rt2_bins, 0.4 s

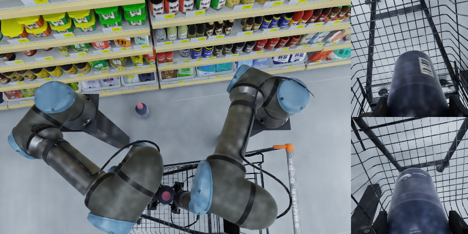R -358 12 -837, 4 35 -94, -99 16 2, 79. L -347 76 -832, -6 -26 -96, 99 -17 -1, 79. Camera -261 6 474, 23 -1 -97, -1 -100 1

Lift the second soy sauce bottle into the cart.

0 129 129 109 128 128 128 28 128 129 109 128 128 128 27
